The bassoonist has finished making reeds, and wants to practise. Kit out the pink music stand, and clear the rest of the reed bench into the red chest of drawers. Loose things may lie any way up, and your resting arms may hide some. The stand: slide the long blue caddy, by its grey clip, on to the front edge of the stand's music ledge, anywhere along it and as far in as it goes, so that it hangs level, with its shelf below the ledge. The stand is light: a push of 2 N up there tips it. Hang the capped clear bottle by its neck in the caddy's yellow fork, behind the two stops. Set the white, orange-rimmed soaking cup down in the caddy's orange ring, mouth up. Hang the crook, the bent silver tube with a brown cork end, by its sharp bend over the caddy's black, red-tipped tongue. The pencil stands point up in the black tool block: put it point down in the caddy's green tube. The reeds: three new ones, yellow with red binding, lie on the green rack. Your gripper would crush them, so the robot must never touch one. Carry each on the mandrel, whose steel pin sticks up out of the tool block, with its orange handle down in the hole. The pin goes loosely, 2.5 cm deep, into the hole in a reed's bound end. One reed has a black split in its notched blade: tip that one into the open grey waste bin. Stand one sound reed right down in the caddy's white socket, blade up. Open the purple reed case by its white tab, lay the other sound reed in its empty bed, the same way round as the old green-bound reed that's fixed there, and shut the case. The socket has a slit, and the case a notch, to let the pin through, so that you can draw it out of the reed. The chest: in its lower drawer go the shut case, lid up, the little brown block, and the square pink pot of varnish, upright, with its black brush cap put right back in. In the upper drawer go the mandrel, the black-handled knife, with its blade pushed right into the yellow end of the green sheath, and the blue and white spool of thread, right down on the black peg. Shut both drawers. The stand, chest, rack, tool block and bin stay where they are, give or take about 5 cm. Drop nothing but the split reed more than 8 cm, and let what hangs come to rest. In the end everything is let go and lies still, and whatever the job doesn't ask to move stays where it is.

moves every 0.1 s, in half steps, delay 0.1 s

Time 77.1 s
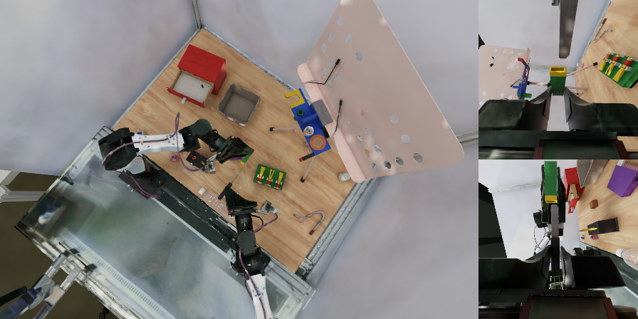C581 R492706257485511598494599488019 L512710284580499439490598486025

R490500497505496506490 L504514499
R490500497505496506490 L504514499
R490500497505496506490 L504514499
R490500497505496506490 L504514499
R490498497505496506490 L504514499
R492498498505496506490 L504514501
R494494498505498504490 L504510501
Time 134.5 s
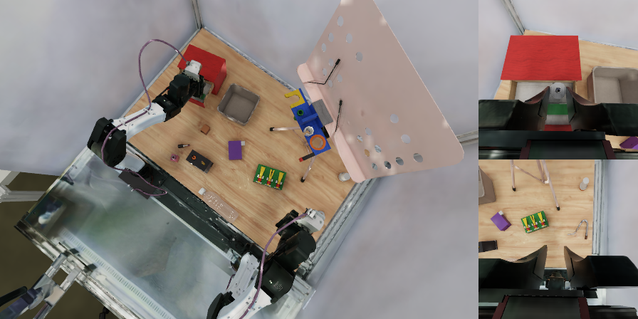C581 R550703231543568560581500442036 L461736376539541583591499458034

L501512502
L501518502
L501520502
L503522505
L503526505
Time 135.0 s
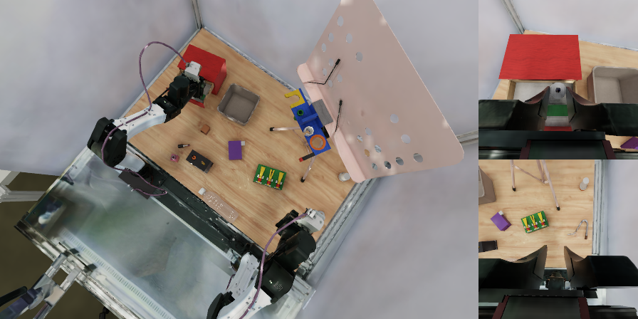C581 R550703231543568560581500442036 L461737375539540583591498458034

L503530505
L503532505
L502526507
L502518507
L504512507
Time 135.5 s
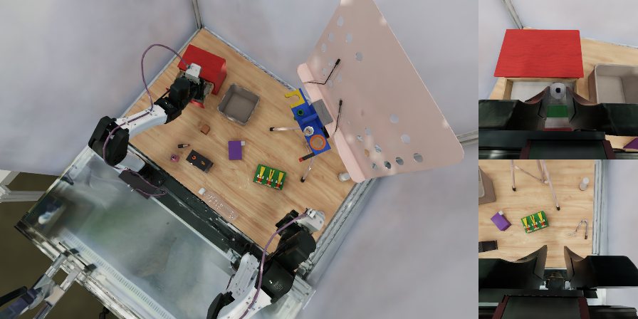C581 R550703231543568560581500442036 L461740375539540583591498458034

L504510507
L504510507
L504510507
L504510507
L502508507
L503502505
hold
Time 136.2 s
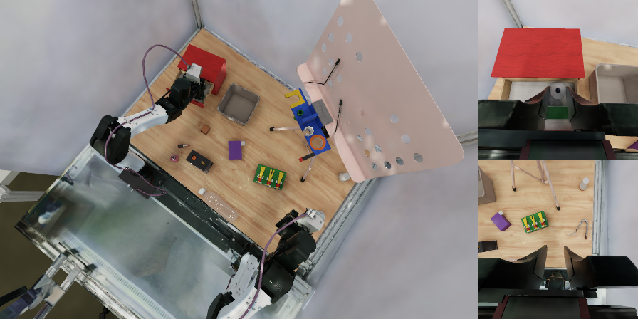C581 R550703231543568560581500442036 L461741376539540583591498458034

hold
hold
L499502502500502500516
L499502502500502500516
L499502502500502500515
hold
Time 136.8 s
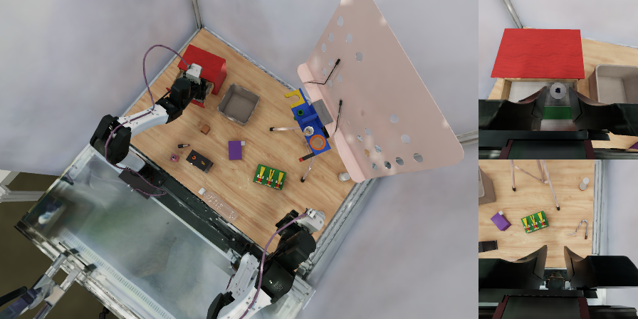C581 R550703231543568560581500442036 L461741376539540583591498459048

hold
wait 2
L494494484
L488488469
L478472448
L472446433
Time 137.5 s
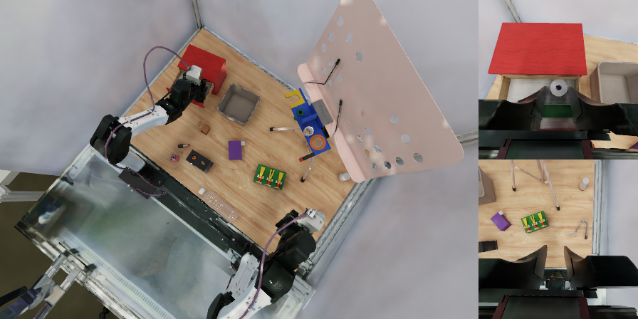C581 R550703231543568560581500442036 L460744374538542582591499459048

L480422417502514501500
L487418409499524504500
L489442403495532511500
L492470393489538518500
L492494398486538519500
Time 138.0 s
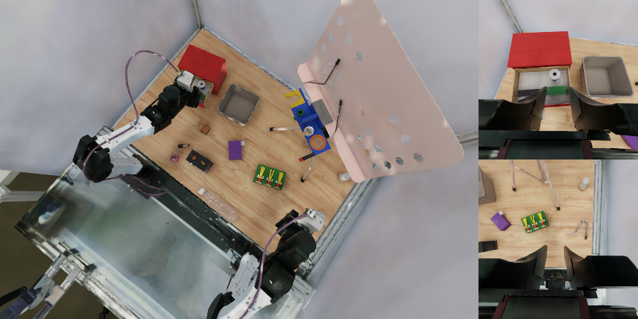C581 R550703231543568560581500442036 L457729361546538580587499450048

L493504396486542521500
L492504393486542521500
L492502400488540519500
L494498394489542518483
L492498393489544518483
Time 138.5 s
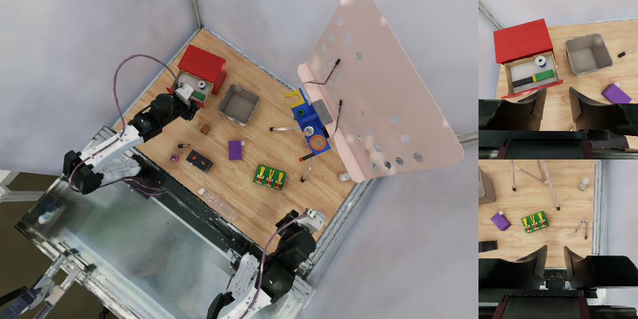C581 R550703231543568560581500442036 L457726343560546565572503431044

L489502401489540518488
L491500397491542518500
L490498393491542518500
L491494402492540514500
L490488399492540514500
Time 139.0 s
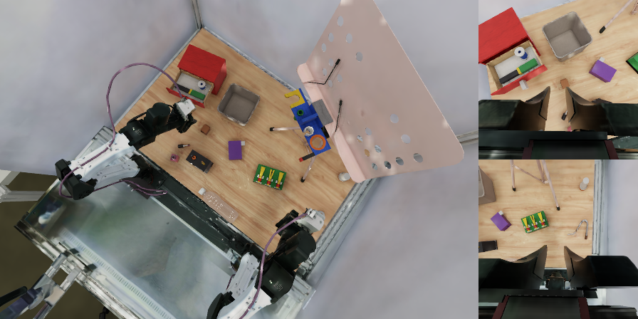C581 R550703231543568560581500442036 L457726327568554549556504417032

L488484399492540512500
L490482405492538512500
L491478404493540510500
L489478401493540510500
L490480407493538508500
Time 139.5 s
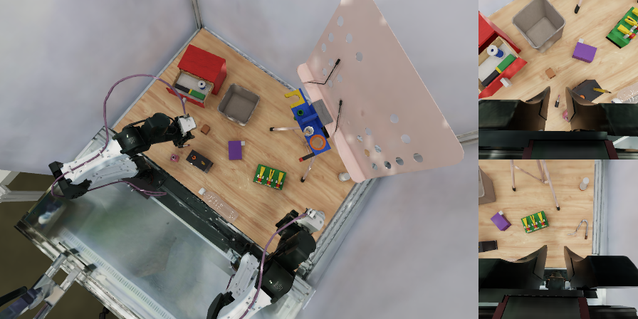C581 R550703231543568560581500442036 L456727311573561531536504407032

L487482402493540508500
L484484404493540508500
L485484410493536508500
L485492414493534508500
L486496427494530507500
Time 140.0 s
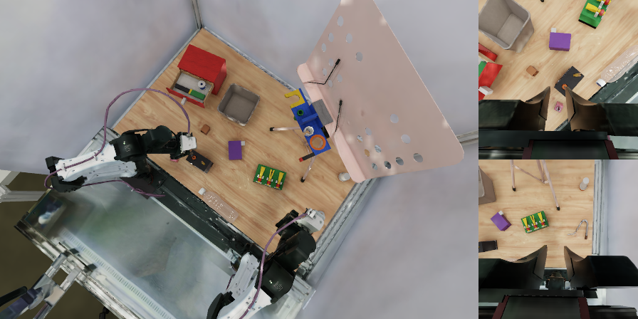C581 R550703231543568560581500442036 L455727293574567510513502401032

L486500433494526507500
L486498448494520505500
L492506464497514503500
L498512479497506503500
L502516486
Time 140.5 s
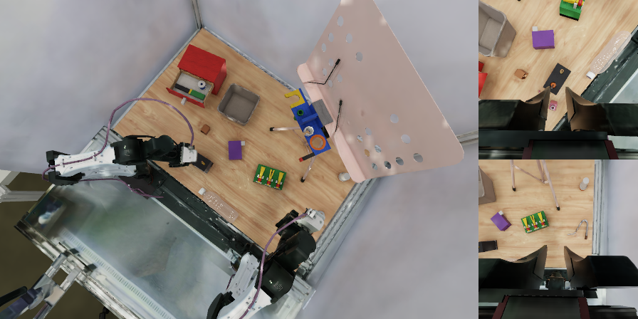C581 R550703231543568560581500442036 L455729284573569500499501400032

L505516489
L508514494
L510512495
L512512495
L509510496
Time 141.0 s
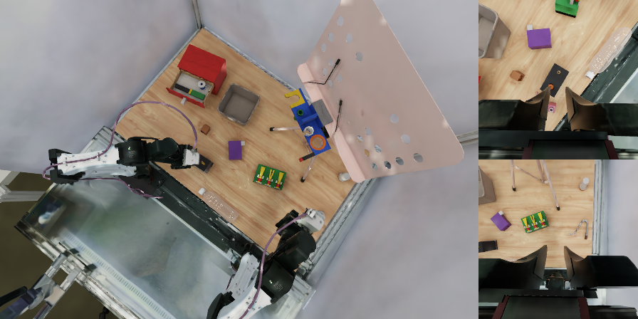C581 R550703231543568560581500442036 L457732282572569497497500400032

L505506497
hold
hold
hold
hold
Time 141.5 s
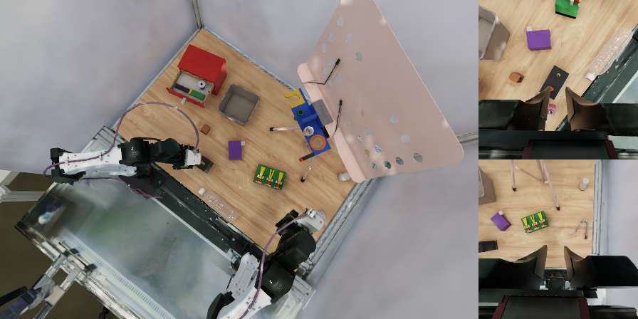C581 R550703231543568560581500442036 L458733282572569498497500400032

L497502497
L497502497
hold
hold
hold
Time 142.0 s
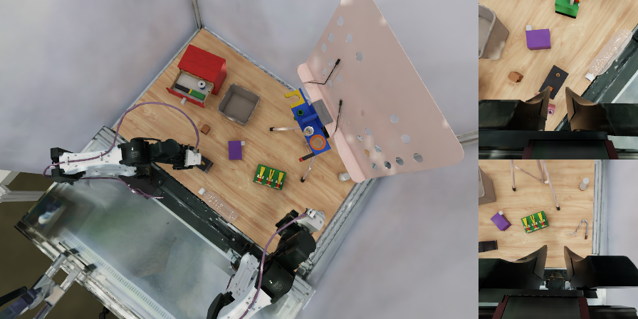C581 R550703231543568560581500442036 L458733282572569498498499400032

L511512499498502499500
L523522499
L530528498
L527520500
L525512499
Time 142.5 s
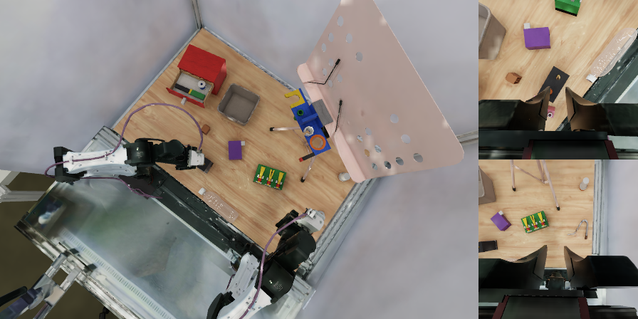C581 R550703231543568560581500442036 L460737282571571497497499400032

L525506501
L525508501
L521512500
L519510499
L519510499
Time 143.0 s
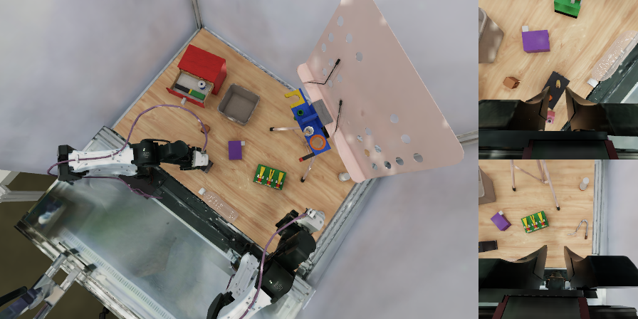C581 R550703231543568560581500442036 L463739282571570497497498400032

L519510499
L515508500
L510504501
L506500502
L504500501
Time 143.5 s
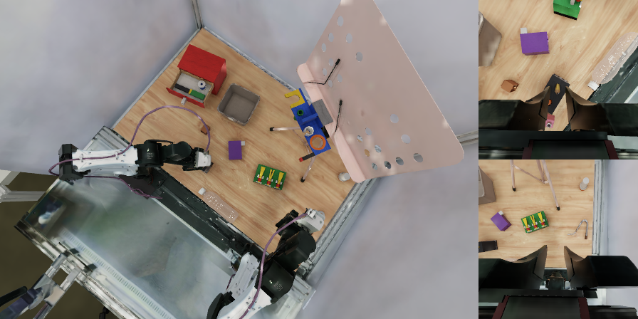C581 R550703231543568560581500442036 L466741282572569496497498400032

hold
hold
hold
L502502501500500500468
L502502501500500500468
L502502501500500500481
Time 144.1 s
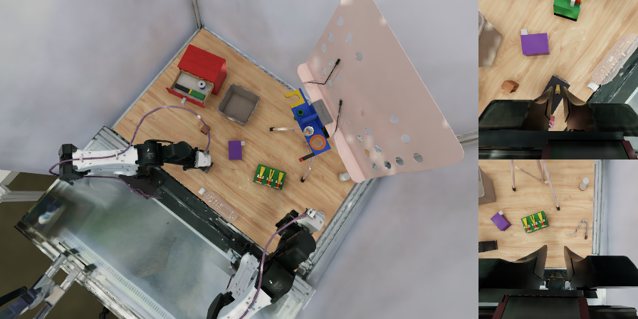C581 R550703231543568560581500442036 L466741282572569496497498400014

L500502500500500500493
L500502500500500500493
L500502500500500500493
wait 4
R485492487498500508495 L500482500
R470486475496502515500 L500462500
R454494478493502525500 L500432500
R441504487492504535500 L500402500
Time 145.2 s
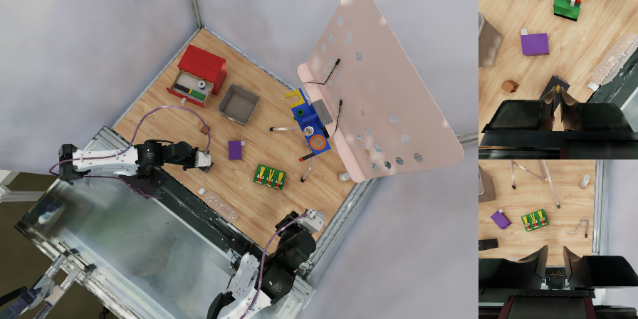C581 R549702230541569559581501442032 L466740282572569496497498400008

R443518496491504537500 L500402500
R435528508489506545500 L496406499
R432534518490508549500 L494412498
R425536530491510554500 L497414497502502501493
R423536536492512556500 L497418497505502497493
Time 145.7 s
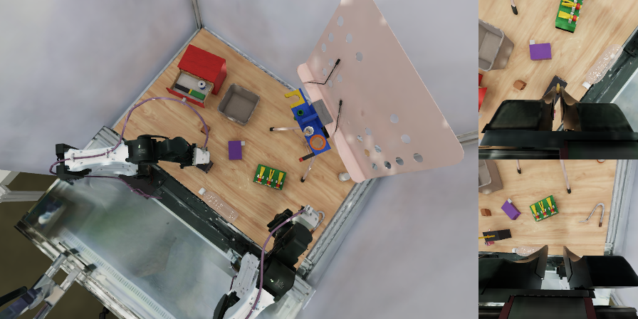C581 R539706231526580554579514440032 L467724282573568497497499400008

R425534543491514558500 L500438494513504491493
R424532546493514558500 L502456494519504485493
R424532555493514560500 L506466495525504480493
R424532561492514562500 L510462501527504471493
R425526570495514561500 L515462504530504469493
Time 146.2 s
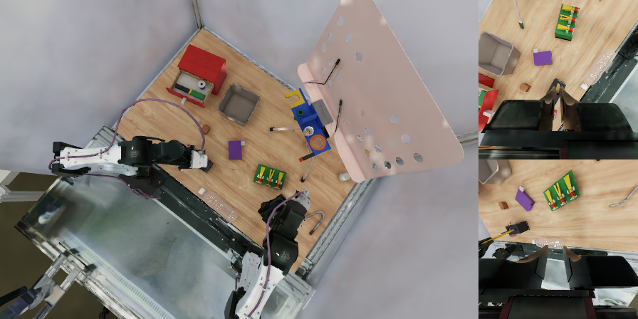C581 R527712241502588548568534435032 L468717279577564499494505400008

R429520577497514560500 L521462506530504467493
R447512561501510546500 L521464508524502474493
R450502564504510545500 L519464508522502473493
R450496571505510545500 L518462509522502473493
R451496567505508541500 L515464506522502475493
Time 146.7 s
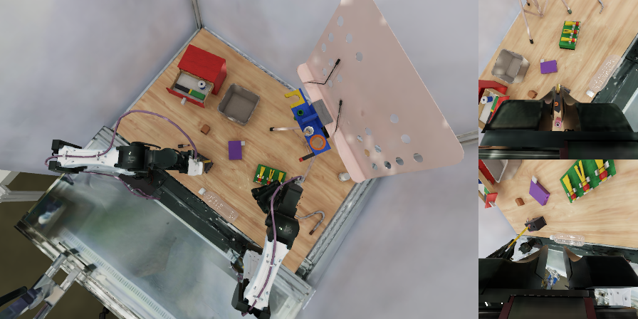C581 R517716254480586548550551430032 L471715279585552505493519402008

R453486576507508542500 L515462504522502475493
R457472581510510538500 L515460504522502475493
R458462588512512539500 L515462506522502475493
R462446593517512536500 L515462506522502473493
R464436594520512533500 L515460506522502473493
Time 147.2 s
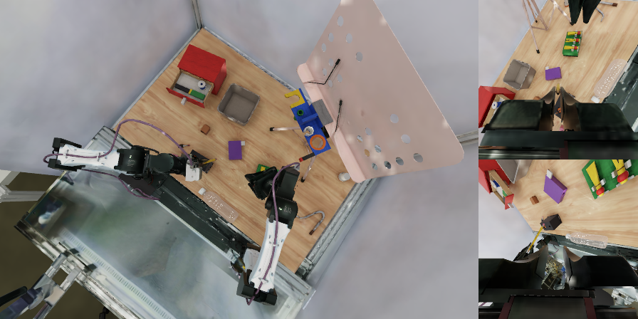C581 R511716267467580550536559428032 L473713278590543507494529404008

R469428593522512531500 L515460504522504473493
R474442567518508524500 L511460505519502478493
R474442555519510520500 L513458504520502475493
R471440543518510518500 L514456502523502471493
R475446534517508513500 L512462503520502475493
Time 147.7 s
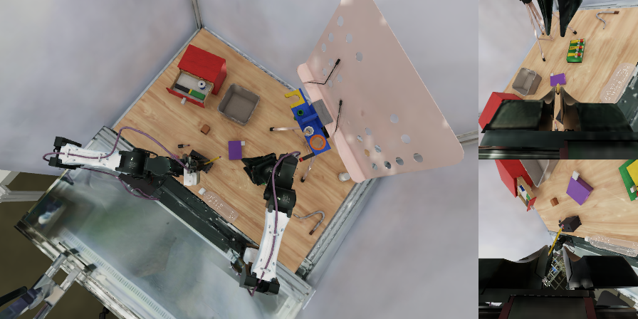C581 R507709280462571559523569432032 L475711277594533508495538408008

R483454524514504510500 L513458504522502473493
R492466514510502507500 L515452504524502469493
R493472508509500505500 L516450501527504466493
R494474507507500504500 L517448499529504465493
R494476505507498504500 L519442499530504461493
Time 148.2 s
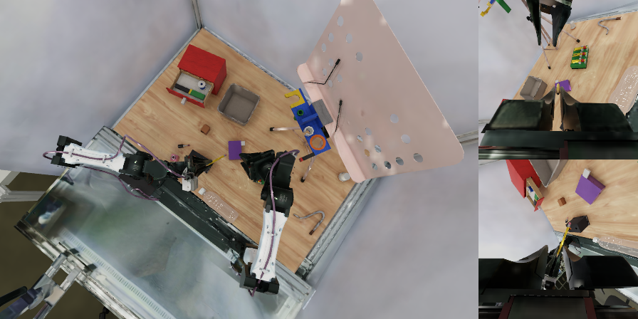C581 R505706283461567563518572434032 L477711276597521508497549413008

R493476502507498504500 L519438499531502459493
R493476502508498502500 L519440499531502459493
R493478502508498502500 L519440499531502459493
R493478502508498502500 L519442499528502462493
R493478502508498502500 L518444497527504464493
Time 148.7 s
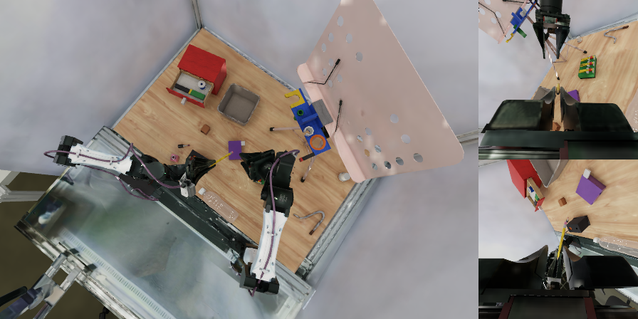C581 R505705284461567563518573434032 L481707275600502507504562422008

R493478502505498504500 L514446496522504469493
R494478500505498504500 L512446495522504469493
R494478500505498504500 L512450493524506469493
R492478500505498504500 L510454493523506471493
R492478500505498504500 L506462493517504478493
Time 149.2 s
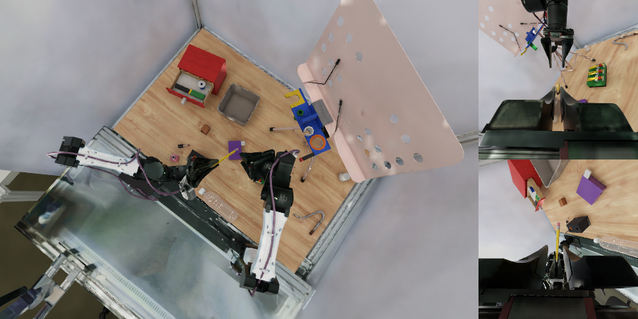C581 R505705284461567563518573434032 L484704275599488505512570429008

R494478500505498504500 L501462496511504482493
R494478500506498502500 L499464498508502486493
R492478500506498502500 L500474500507502492493
R494478500506498502500 L501480498506502493493
R494478500506498502500 L500484500506502495493
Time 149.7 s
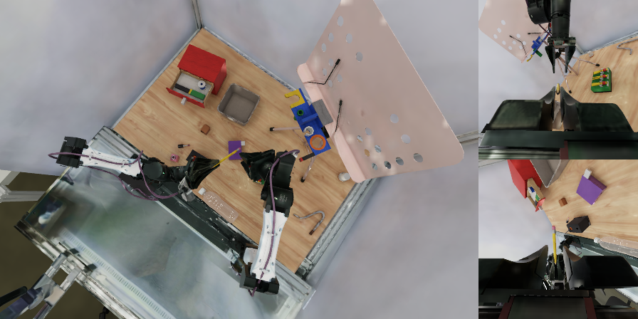C581 R505705284461567563517573434032 L484701274598481503516572432008

R494478500506498502500 L501486498506502495493
R494480500506498502500 L501486498505502497493
R494478500506498502500 L501488498505502497493
R494480500506498502500 L502488501505502497493
R494482500505498504500 L502488501505502497493
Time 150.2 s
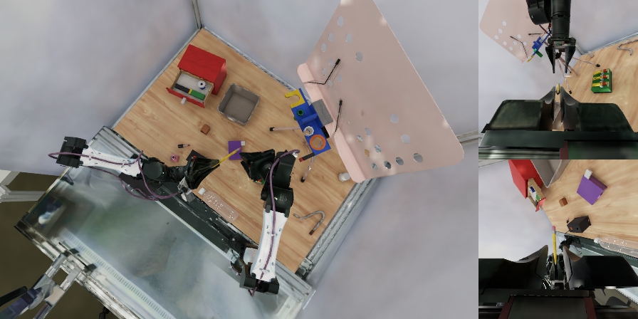C581 R505705284461567564518573434032 L484700274598480503517572432008

R492484500505498504500 L501488498505502497493
R492484500505498504500 L500488500
R492484500505496504500 L502488501
R492484498506496502500 L502488501
R492484498504496501500 L500488500
R492484498 L500488500
R492484498 L500488500
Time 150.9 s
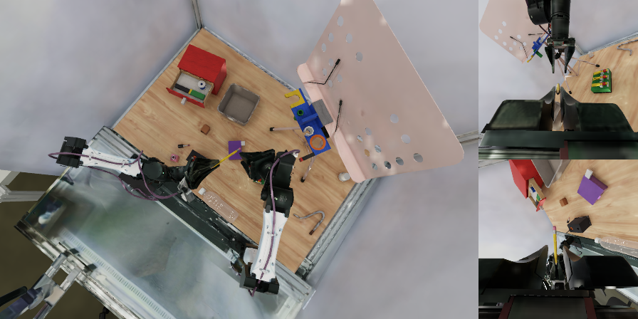C581 R505704284461566564517573434032 L484700274598480503517572432008

R492486498 L502488501
R492488498 L502488501
R494490498 L500488500
R495494496 L502490501
R497498495 L501488502
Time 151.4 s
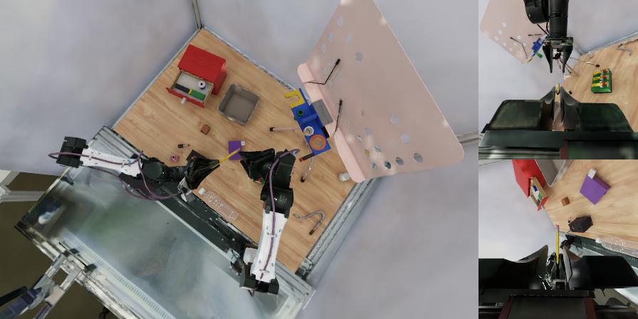C581 R504702284461565565518575436032 L484700274598480502516572433008

R497500495 L501488502
R499500496 L501490502
R499500496 L501490502
R499500496 L501490502
R499502496 L501490502
R499502496 L501490502
L501490502
L501490502
L501492502
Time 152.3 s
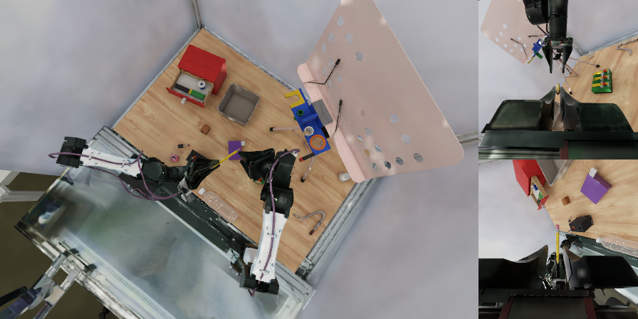C581 R504702284460565565518575436032 L484700274598480501516573433008

L499492502
L499492502
L499492502
L499492502
L499492502
L499492502
L499492502
L499492502
L499492502
L500492500
L500492500
L500492500
L500492500
L500494500
L501492498
L501492498
L501492498
L501492498
L501492498
L501492498
L501492498
L501494498
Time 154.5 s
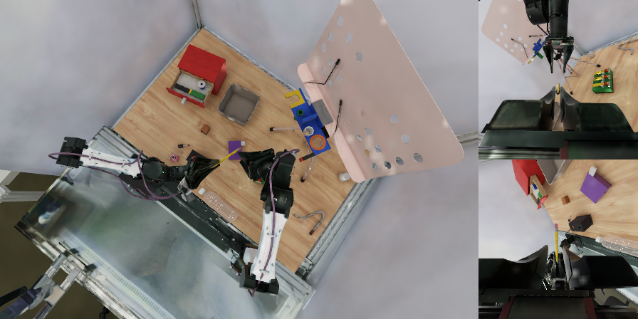C581 R504702284460565564518575436032 L484700274598479502517573434008

L500496500
hold
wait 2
R490510512501498502500
R482518520
R477524529501496504500
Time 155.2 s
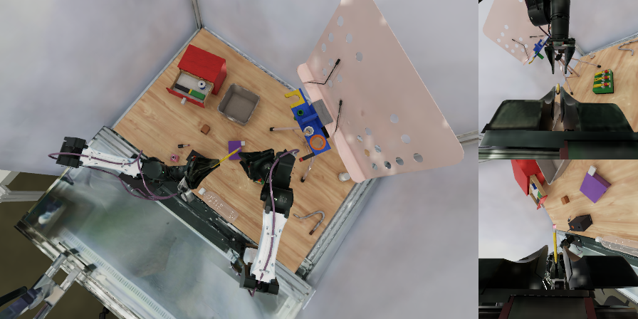C581 R504703284460565564518574435032 L484699274598479502517573434008

R479514529
R482512532
R486520533
R484526533498500506500
R484528533496500505500
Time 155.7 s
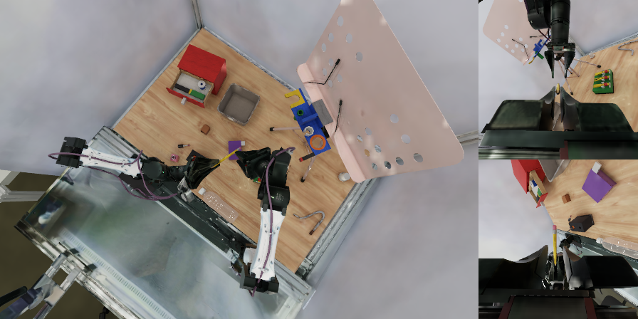C581 R501705285458564564519575437032 L484699274598479502517573434008

R486526533
R486522533
R486524533
R491522531
R495520526
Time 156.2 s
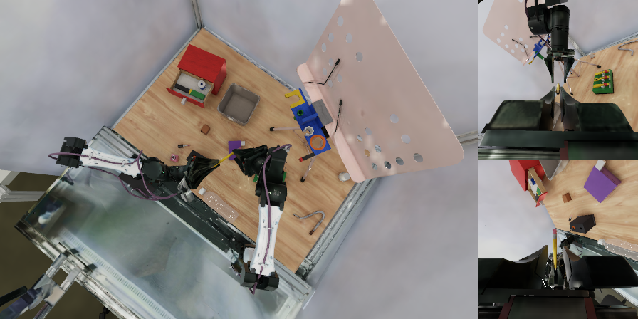C581 R498707288456564563519576437032 L484699274598479502517573434008

R498518522
R498516520
R498516520
R498516520
R498516520
R498516520
R498516520
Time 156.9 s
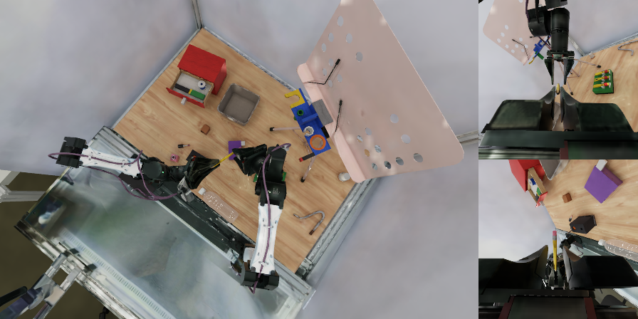C581 R498707288456563563519576437032 L484699274598479502517573434008

R499516518
R499510512
R500502506
R503498503
hold
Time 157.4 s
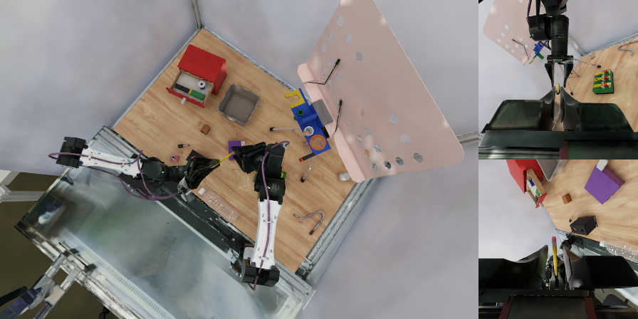C581 R498710291455564563517575436032 L484699274598479502517573434008

hold
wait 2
R502500501501500498469
R502498501500500500469
R502498501500500500480
R502498501500500500493
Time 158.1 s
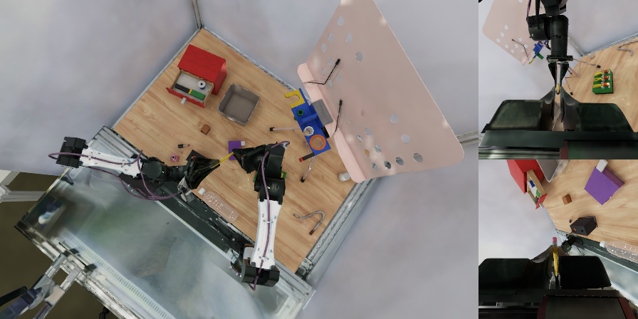C581 R498710291456564563517575436008 L484699274598479501517573433008

R500498500500500500493
R500498500500500500493
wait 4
L500500500500500500518
L500500500500500500518
L500500500500500500516
hold
hold
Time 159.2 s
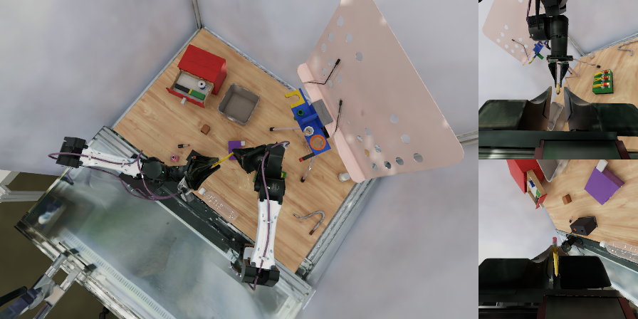C581 R498710291456564563517575436008 L484699274598479501517573433025

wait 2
L484504499
L465506498
L438516498
L420538495502500507500
L434540497502498509500
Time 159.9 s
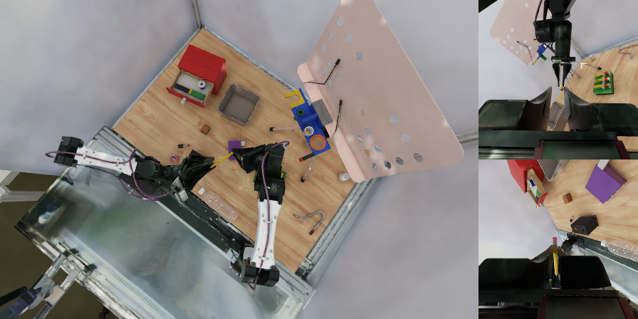C581 R497709291455564563516575436008 L478696274597475500519572433025

R505472497504498495493 L465542498503496511500
R507440496508498494493 L498554499503496518500
R507432496508498494493 L511568497506496523500
R515420498514496489493 L510562495504498522500
R520426497515496486493 L507554496505500518500
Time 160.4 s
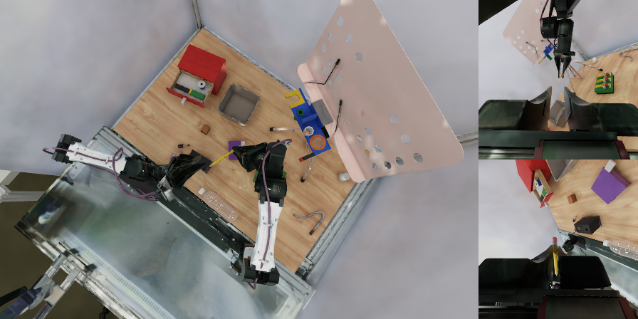C581 R498699292457561566519578440008 L471694275596471502523570432025

R517452499510496488493 L506550493504500516500
R526452503515496484493 L506548493504500516500
R536448511521498477493 L506546493504500516500
R536452513521498479493 L506546493504500516500
R542444519529498473493 L506546493504500516500
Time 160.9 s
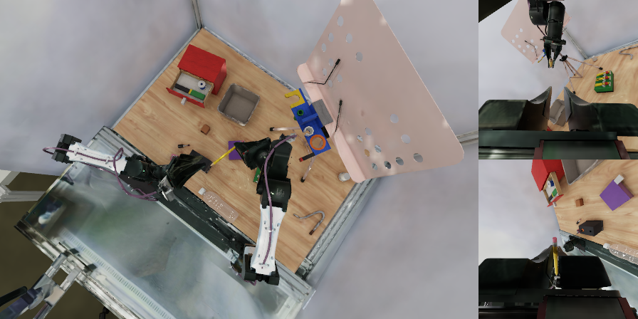C581 R501689293460558571528582449008 L471695275596472502522570433025

R546442522530498469493 L506544493504500514500
R552440530535498465493 L506544493504500514500
R559436534538498461493 L506544493502500513500
R561440534540498457493 L506544493502500513500
R562434539542500456493 L506544493502500513500
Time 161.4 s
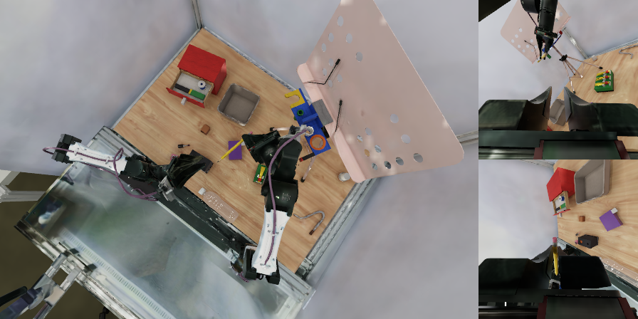C581 R508678298467550580543583465008 L471695275596472502522571433025

R563432541545500455493 L506544493502500513500
R565430542545502453493 L506544493502502513500
R569428543546504451493 L506544493502502513500
R571426544548506449493 L506538493502502513500
R571422542546506449493 L504532493501500511500
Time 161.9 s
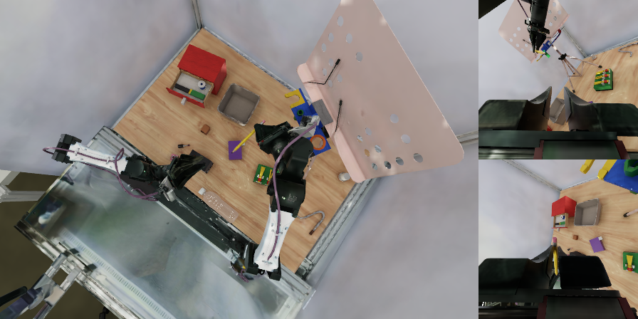C581 R517669305477539589562576483008 L471697275596474502521571433025

R572420540546508449493 L504530495501500511500
R574414538546510449493 L504530495502502509500
R573416534546510449493 L506528495502500509500
R575414530544512448493 L506528495502500509500
R575412528545514446493 L504528495502500509500
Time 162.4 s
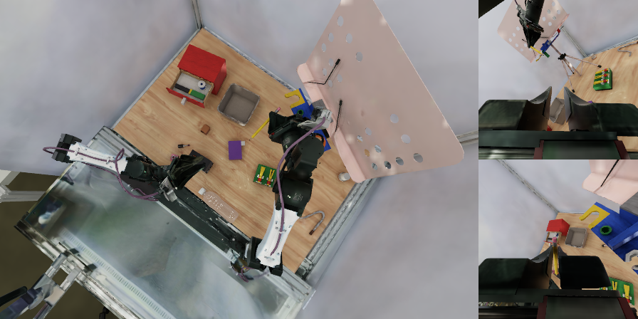C581 R528659311488523597580559496008 L471697274597474502521571433025

R574410524545516446493 L503526497502500509500
R575408522543516446493 L503524497502500507500
R576406518543518446493 L503524497502502507500
R577402514543520446493 L503524497502502509500
R574408509540522447493 L503524497502502507500
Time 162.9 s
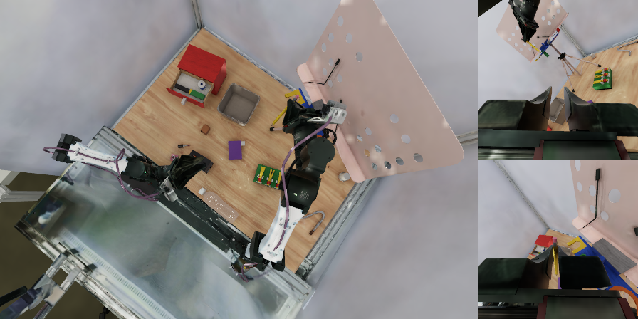C581 R540647316498505600594535500008 L471697274597475502520572433025

R568410503539522451493 L504526495502500509500
R554420499535518460493 L504526495502502509500
R551430496532518463493 L501524496502500507500
R547438495529518467493 L503524497502502507500
R540452497522516473493 L503526497502500509500
